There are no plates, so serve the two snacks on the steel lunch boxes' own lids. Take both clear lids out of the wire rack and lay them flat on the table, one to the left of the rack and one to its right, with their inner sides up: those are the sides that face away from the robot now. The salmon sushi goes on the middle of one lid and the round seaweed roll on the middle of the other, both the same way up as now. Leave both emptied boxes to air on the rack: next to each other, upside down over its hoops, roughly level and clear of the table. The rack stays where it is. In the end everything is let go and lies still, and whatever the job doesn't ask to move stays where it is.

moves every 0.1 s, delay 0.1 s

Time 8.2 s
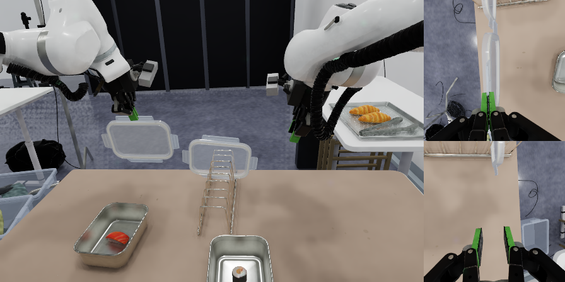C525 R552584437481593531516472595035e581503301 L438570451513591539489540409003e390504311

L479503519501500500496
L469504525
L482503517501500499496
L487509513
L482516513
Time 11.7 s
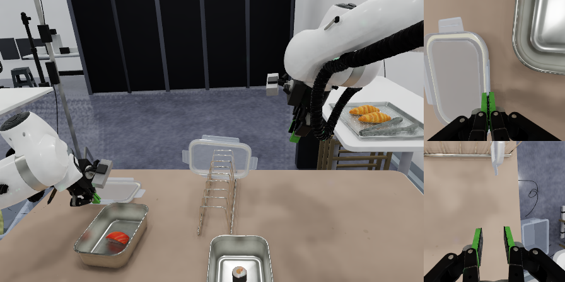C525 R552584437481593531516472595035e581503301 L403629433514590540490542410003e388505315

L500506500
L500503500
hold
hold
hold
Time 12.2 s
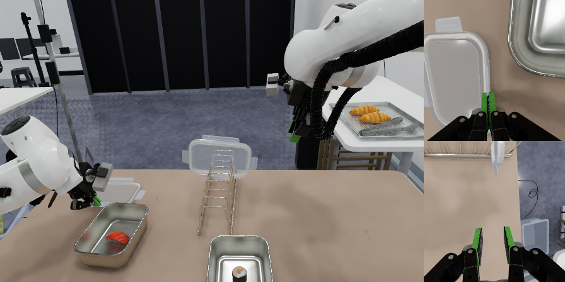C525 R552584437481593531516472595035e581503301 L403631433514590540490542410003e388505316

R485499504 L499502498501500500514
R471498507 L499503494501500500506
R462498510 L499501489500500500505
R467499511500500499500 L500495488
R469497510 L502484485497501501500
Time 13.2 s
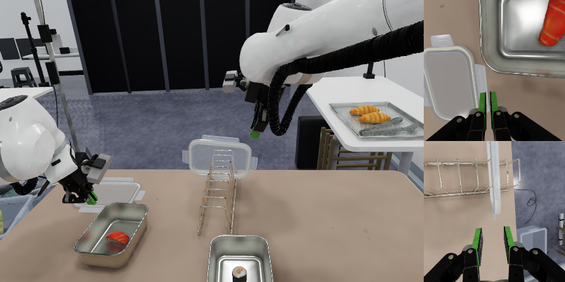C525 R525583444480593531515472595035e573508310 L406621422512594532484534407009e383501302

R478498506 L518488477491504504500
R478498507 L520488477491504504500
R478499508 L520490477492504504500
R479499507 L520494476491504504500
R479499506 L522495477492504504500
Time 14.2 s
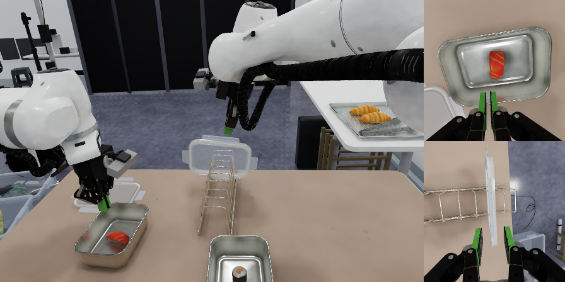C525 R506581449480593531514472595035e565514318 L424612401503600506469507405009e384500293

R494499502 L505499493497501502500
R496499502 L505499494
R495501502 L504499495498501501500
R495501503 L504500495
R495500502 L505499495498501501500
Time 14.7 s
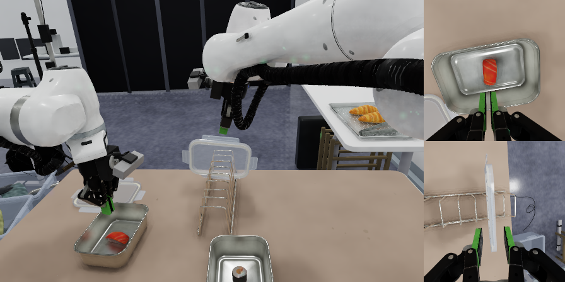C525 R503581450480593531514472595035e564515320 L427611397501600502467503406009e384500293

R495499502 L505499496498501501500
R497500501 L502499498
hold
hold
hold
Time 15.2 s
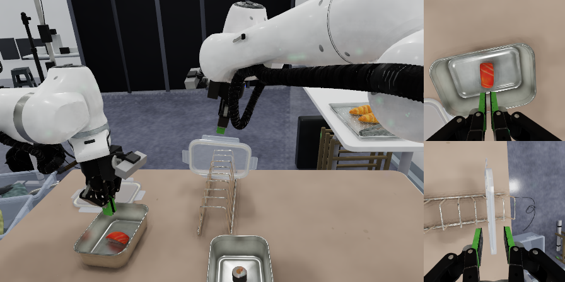C525 R501581450480593531514472595035e563516321 L429611396501600500466500406009e384500293

hold
hold
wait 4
R499507502 L501515500500500500540
R499513503 L501530500500500500540
R498516504 L502537501500499500539
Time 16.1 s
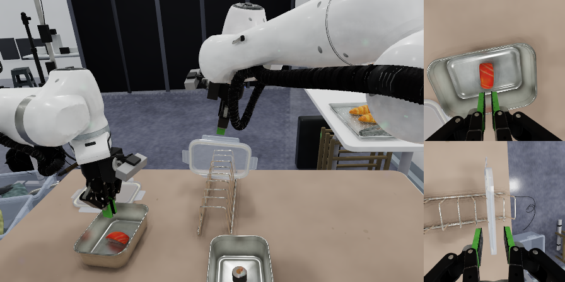C525 R501582451481593531514472595035e562516321 L428615396500600500466500406017e385500294

R499510502 L502522501501499500530
R499506501 L502514500501500500522
R499506501 L501514499500500500512
R498508501501500501500 L501518499
R498507501 L502514501
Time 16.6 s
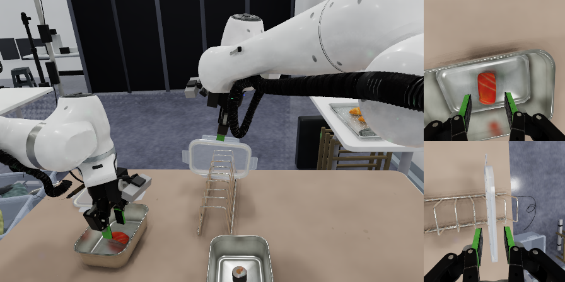C525 R501588452481593531514471595035e562518322 L429627396500600500466500406052e387501300

R499505500 L502510500
R500503500 L501508499
R499503501 L501508499
R499504501 L501507500
R499504501 L502507500
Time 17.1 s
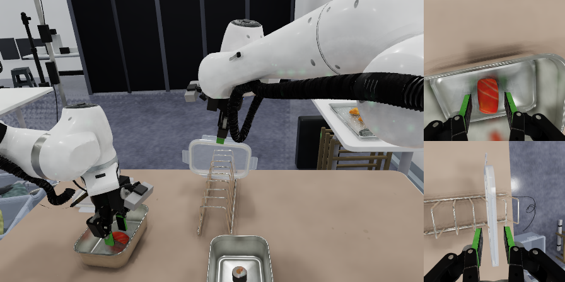C525 R501590452481593532514471595035e561518323 L429632396500600500467500406052e389502304

R499503500 L502507500
L502504499
hold
hold
hold
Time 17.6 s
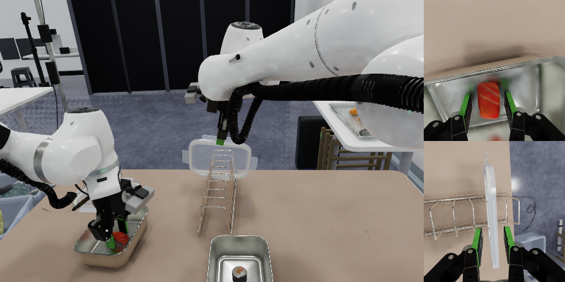C525 R501591452481593532514471595035e561518323 L429634396500600500466500406052e389502305

hold
hold
hold
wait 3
R500500500500500500465 L500500500500500500460
R500500500500500500465 L500500500500500500460
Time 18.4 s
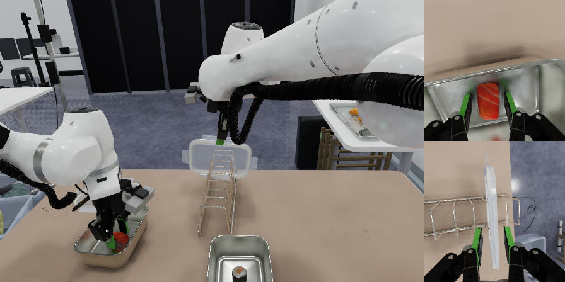C525 R501591452480593532514471595035e561518323 L430634396500600500467500406052e389502305

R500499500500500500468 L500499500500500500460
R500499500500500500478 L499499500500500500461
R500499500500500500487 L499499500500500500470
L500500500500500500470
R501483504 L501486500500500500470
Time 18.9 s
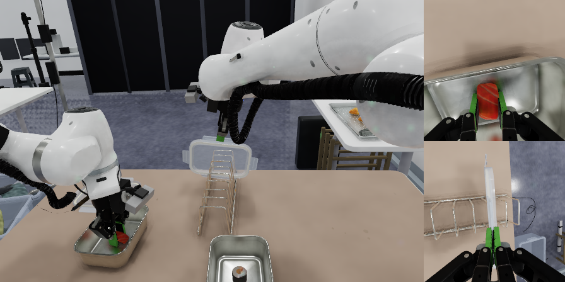C525 R501591452480593532514471595004e561518323 L429634396500600500467500406030e389502304

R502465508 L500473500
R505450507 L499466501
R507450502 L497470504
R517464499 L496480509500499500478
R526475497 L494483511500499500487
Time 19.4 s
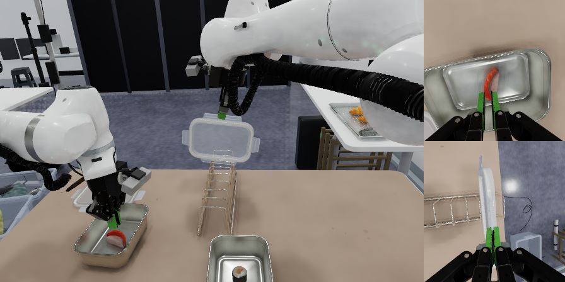C525 R503571454480593532514471595004e563518323 L429621397501600500467501406010e387501299

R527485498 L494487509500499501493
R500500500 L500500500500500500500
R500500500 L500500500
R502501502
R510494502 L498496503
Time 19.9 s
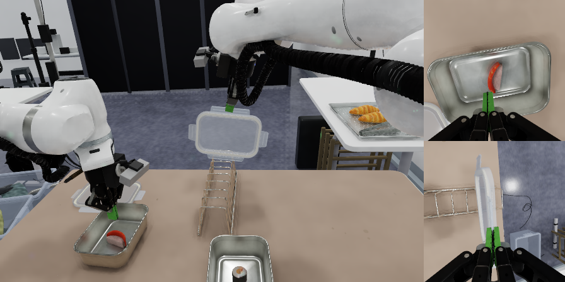C525 R509567454480593531514471595004e565516321 L428617400501600501467501405000e386501298

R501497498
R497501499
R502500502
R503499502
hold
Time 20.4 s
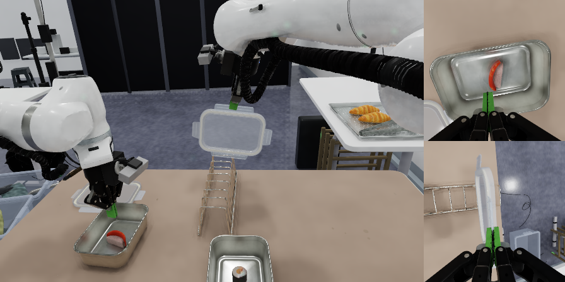C525 R511566454480593532514471595004e566515321 L428617400501600501467501405000e386501298

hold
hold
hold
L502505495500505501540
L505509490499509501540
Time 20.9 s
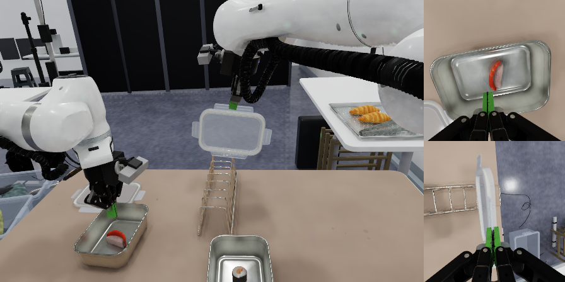C525 R511566454480593532514471595004e566515321 L428617399501600501466501406001e386501298

L506513488499510501540
L505513490500510500540
L503518494500506500530
L502520497500502500522
L502517500500501500513
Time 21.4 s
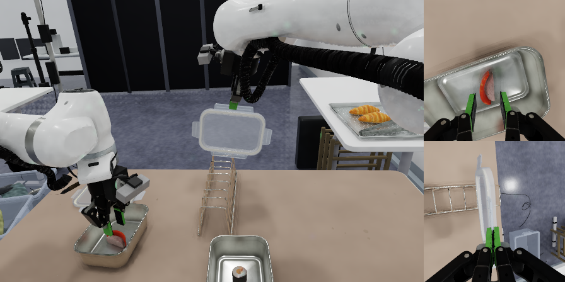C525 R511566454480593532514471595004e566515321 L430624395499600500453499412043e387501299

L502513500
L501510500
L500510500
L500508501
L501507500
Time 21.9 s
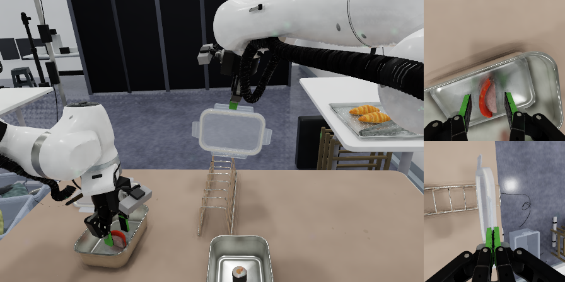C525 R511566454480593532514471595004e566515321 L430630395499600500452499412052e388501302

L501507500
L501508500
L501505500
L501502500
hold
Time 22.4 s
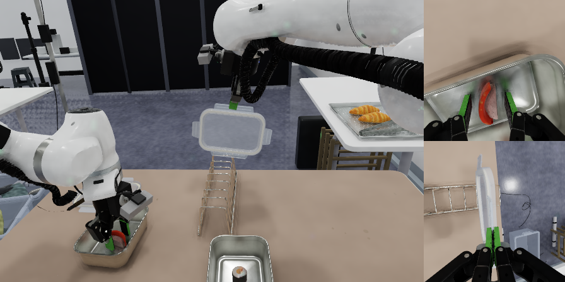C525 R511566454480593532514471595004e566515321 L430634395499600500452500412052e389502304

hold
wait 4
R515499498501500499497 L500500500500500500460
R530498497502500498497 L500500500500500500460
R539497494503500498496 L500500500500500500460
R521499495 L500500500500500500461
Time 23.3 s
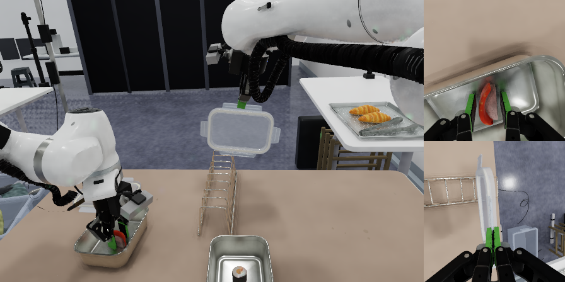C525 R519565453483593533514469594004e569513318 L430634395499600500452500412034e389502304

R518504497502500499497 L500499500500500500470
R526507499503500498497 L500499500500500500474
R539507498504500497497 L500499500500500500474
R523504496 L500499500500500500474
R518505497502499499496
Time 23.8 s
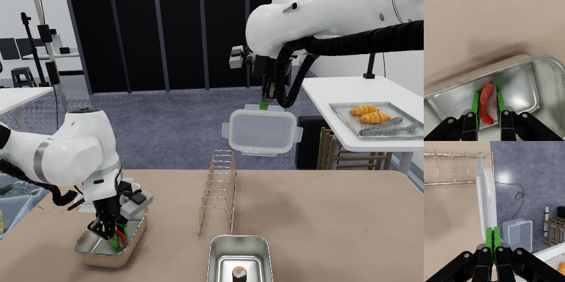C525 R534567452486592537513464593004e574508312 L430634395499600500452500412026e389502304

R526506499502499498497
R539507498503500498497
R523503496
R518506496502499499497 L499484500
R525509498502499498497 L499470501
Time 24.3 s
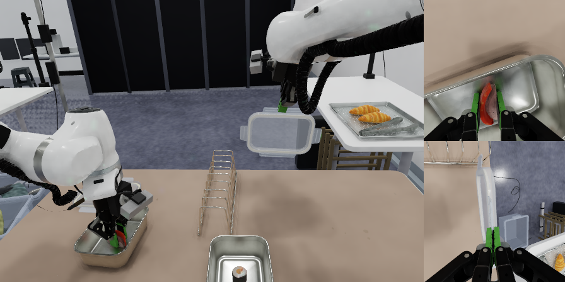C525 R546570451489591540512461591004e578506308 L430633395500600500452500412026e389502304

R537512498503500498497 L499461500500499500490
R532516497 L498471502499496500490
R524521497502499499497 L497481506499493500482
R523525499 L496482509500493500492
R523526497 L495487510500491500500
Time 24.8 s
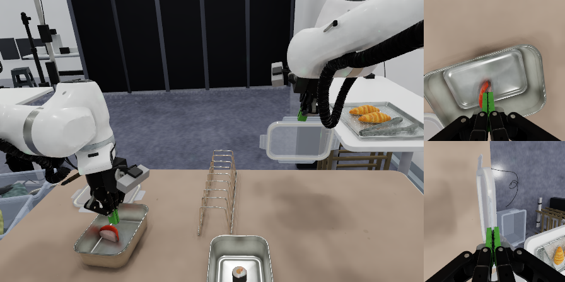C525 R562578450492590543510458590004e581505305 L430618397500600500458500409000e386500297

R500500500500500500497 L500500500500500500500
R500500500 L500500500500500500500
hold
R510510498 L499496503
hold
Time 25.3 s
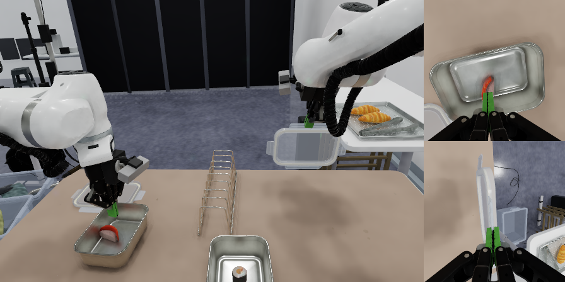C525 R566582450492590542510459590004e582505306 L429615398501600500463500407000e386500297

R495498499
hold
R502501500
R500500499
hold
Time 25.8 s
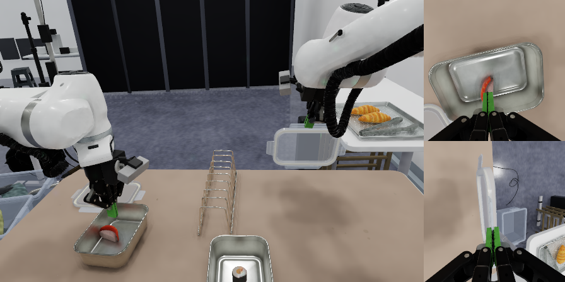C525 R566582450492590543510458590004e582505306 L429615398501600500463500407000e386500297

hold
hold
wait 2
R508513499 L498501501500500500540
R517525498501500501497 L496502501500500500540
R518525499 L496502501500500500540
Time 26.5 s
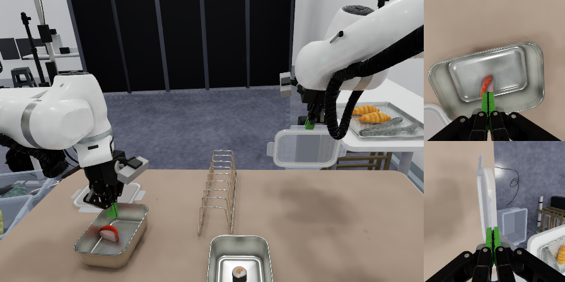C525 R567585449492590543510458590004e582504305 L429615398500600500463500407007e386500297

R513520491 L496502500500500500540
R508518481 L495502500500500500531
R510518480 L495502500500500500522
R500500500 L500500500500500500513
R500500500 L500500500
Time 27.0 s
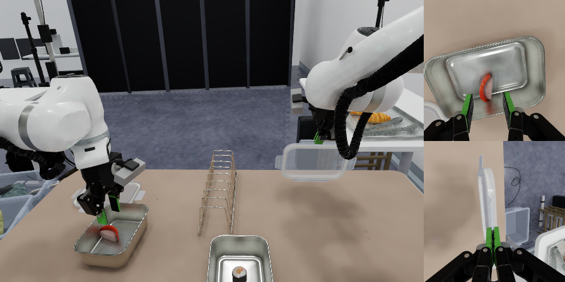C525 R573594444491589544510457590004e583504304 L427616398500600500463500407050e385500297

R497495504
hold
R502501500
hold
hold
hold
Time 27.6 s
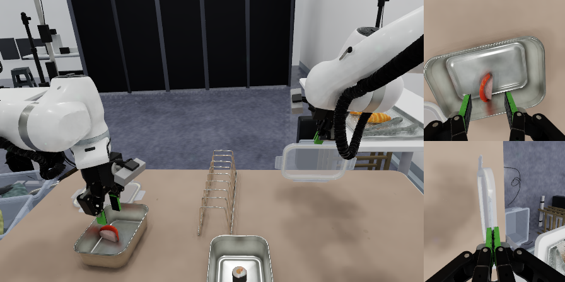C525 R572593445491589544510457590004e583504304 L427616398500600500463500407052e385500297

hold
hold
R499502487 L498504501500502500494
R498505474 L495507503500505500494
R496509463 L494509504500505500500
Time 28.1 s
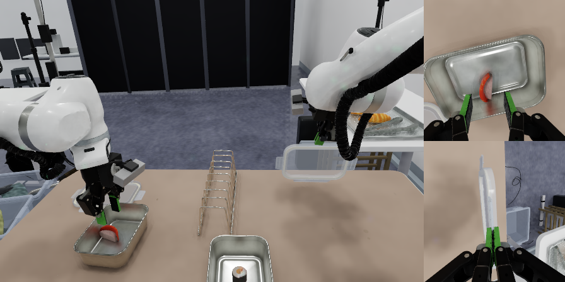C525 R572594442491590543510458590004e584503302 L426617398500600500461500408048e385500297

R496509464 L495508504500505500500
R497508474 L497505502501504500500
R498511476 L498506502
R497516474 L497508502500502500500
R497514476 L498507502
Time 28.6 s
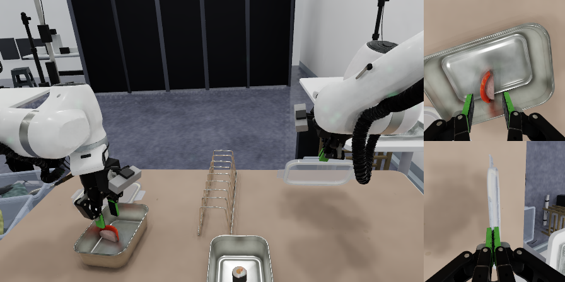C525 R571598428491590543510458590004e587501292 L424621400500600500455500411046e386501299

R497516479 L498508502500501500500
R498520480 L500509501
R498520483 L500509500
R498520485 L500510501
R498524486 L500510501
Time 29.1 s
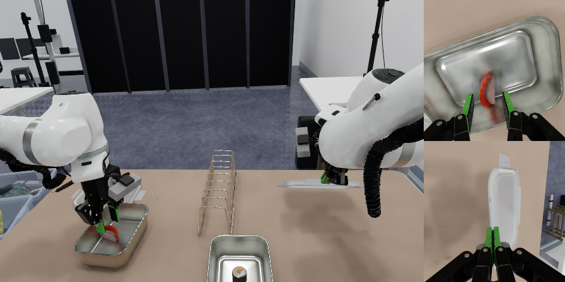C525 R569610416491590543510457590004e587500288 L423626400500600500453500412046e387501303

R498521489 L500509500
R498521494 L501508500
R499519497 L501507500
R499523496 L501509500
R499514498 L501506501
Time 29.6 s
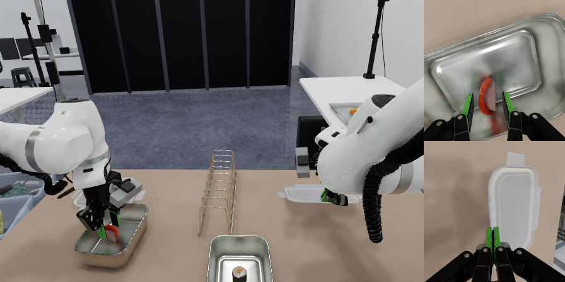C525 R569620412491590543510458590004e586500291 L423630400500600500453500412046e388502305

R499509499 L501504500
R500509499 L501503500
R500512500 L501505500
R500510501 L501504500
R500507501 L501503500
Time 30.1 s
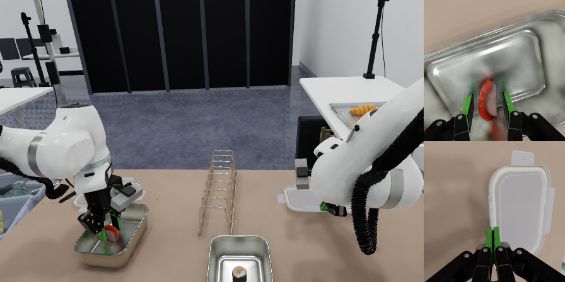C525 R569627411491590543510457590004e584502296 L423633400500600500453500412046e388502306

R500506500 L501502500
R499507500 L501503500
R499507500 L501504500
R499505501 L501502500
hold
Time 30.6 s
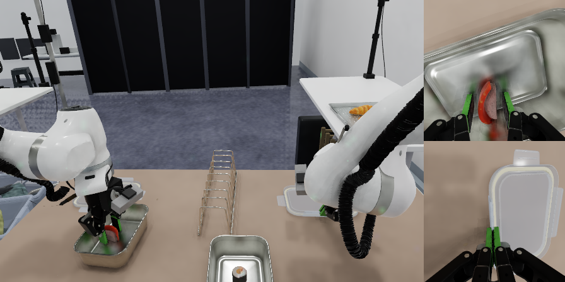C525 R569631411491590543510457590004e582502299 L423634400500600500453500412046e389502307

hold
hold
hold
hold
hold
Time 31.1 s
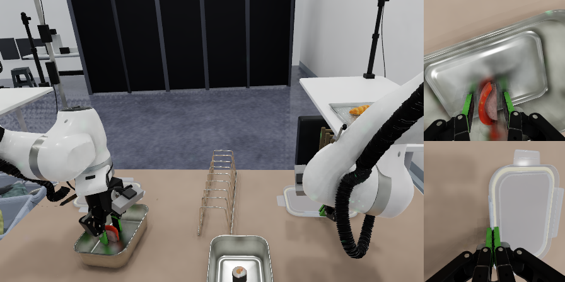C525 R569632411491590544510457590004e582503299 L424634400500600500453500412046e389502307

hold
L498500501500501500490
L497500502500501500490
L497500501500500500493
hold
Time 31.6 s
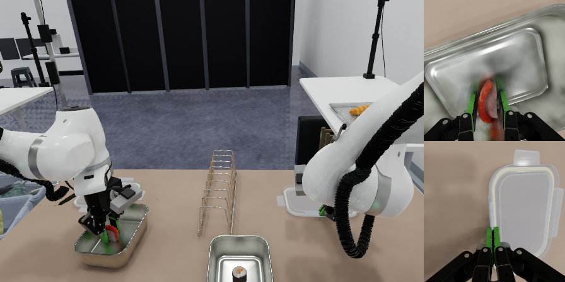C525 R569632411491589544510457590004e582503299 L423634401500600500453500412035e389502307

hold
hold
L500500500500500500464
L500500500500500500464
L500500500500500500467
L500500500500500500474
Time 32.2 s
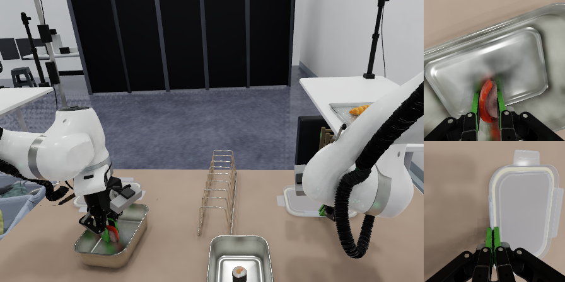C525 R569632411491589544510457590003e582503299 L423634401500600500453500412026e388502307

L500500500500500500474
L500500500500500500474
L500497500
L500494500
L501490499
L502489499
L501493499
L500498500
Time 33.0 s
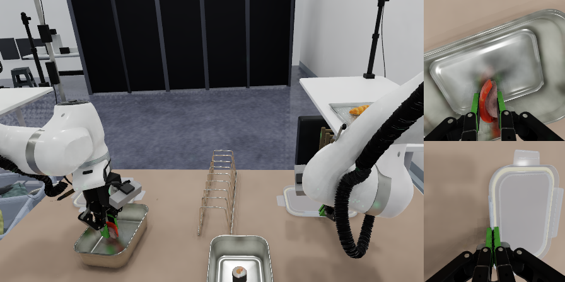C525 R569632411491589544510457590003e582503299 L423631401500600500453500412026e388502305

hold
hold
L499481502500498500490
L499462503500497500490
L496460506500492500490
L494475509499487501490
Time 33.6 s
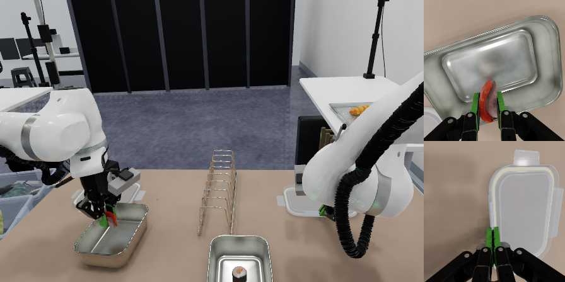C525 R569632411491589544510457590003e582503299 L423620402501600500457501410026e386501302

L493493515499484501490
L494494518500483501490
L493494518500482501490
L493495517500482500490
L493495518500482500490
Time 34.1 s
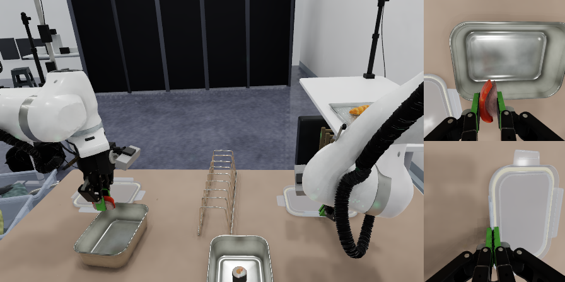C525 R569632411491589544510457590003e582503299 L420615409500600500487500401026e386501303

L493496517500482500490
L494497517499482501490
L494499518499482501490
L493501519500482501490
L492502518500481500490
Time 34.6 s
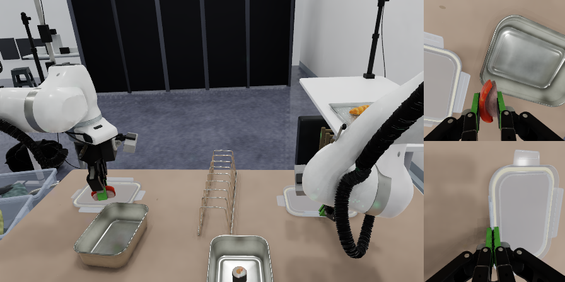C525 R569632411491589544510457590003e582503299 L417613418500600500522500402026e387503310

L493503518500481500490
L494503519500482500490
L495503519500482501490
L494502519500482501490
L493502519500482501490
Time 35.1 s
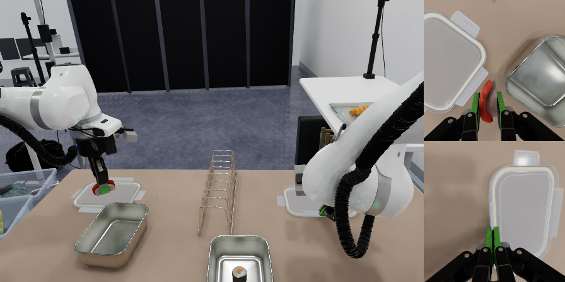C525 R569632411491589544510457590003e582503299 L413615427500600500554500416026e388505317

L492503518500482500490
L493503518500482500490
L494502518500482500490
L494502519500482500490
L494503518499481501490
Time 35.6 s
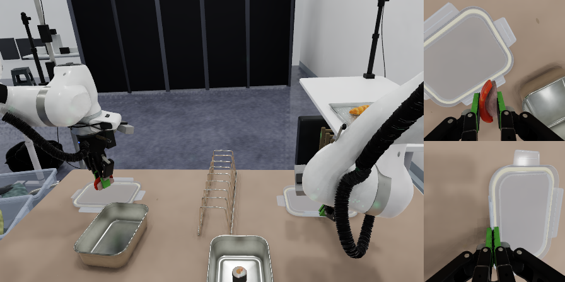C525 R569632411491589544510457590003e582503299 L410616437500600500580500440026e390509324

L494505517499481501490
L495506517500482501490
L495509515500482500490
L495512514500482500490
L496515514500483500490
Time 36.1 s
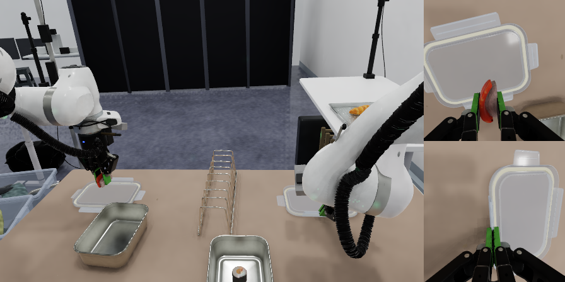C525 R569632411491589544510457590003e582503299 L407620445500600500596500471026e391513331

L497516513500484501490
L498509508500490500490
L500508504501496500490
L499509502501497500490
L499512502
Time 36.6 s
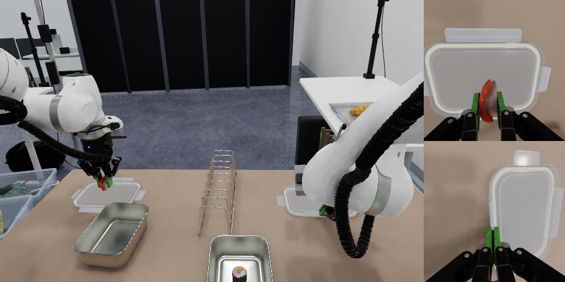C525 R569632411491589544510457590003e582503299 L406626449500600500600500490026e393517336

L500510503500498501490
L500507503
L500507502500498500490
L499507502
L499507502500498500490
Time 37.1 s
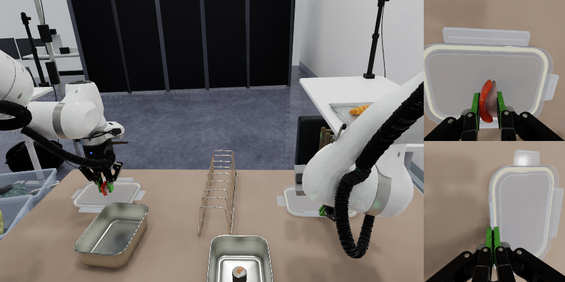C525 R569632411491589544510457590003e582503299 L406631449500600500600500494026e393518338

L499505502
L500503502
hold
hold
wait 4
L500495500500500500540
